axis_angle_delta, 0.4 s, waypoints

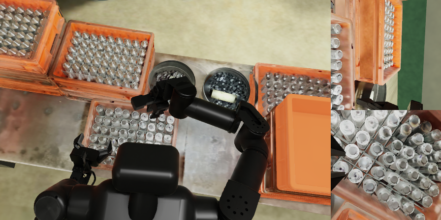R 394 35 176, -17 29 -94, 86 50 0, 25. L 259 233 233, 96 -13 -26, -13 -99 1, 107. Camera 5 -46 1314, 34 2 -94, 10 -100 1

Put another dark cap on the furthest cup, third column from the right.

right position: 7.8 -1.9 3.9; rotation: 0.29 0.07 -0.95 7.5; gripper: 2.5
